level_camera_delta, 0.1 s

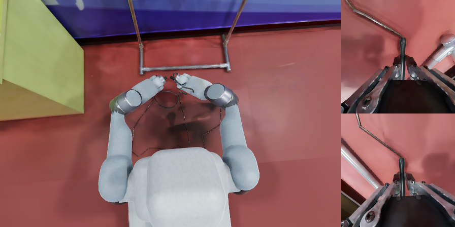R 87 1410 495, 0 95 31, -46 28 -84, 13. L -108 1408 481, -5 95 31, -60 -28 75, 14. Camera 1434, 0 98 19, 100 0 0

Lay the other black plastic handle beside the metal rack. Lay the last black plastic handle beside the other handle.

R493504500500499499487 L507503500500501501486
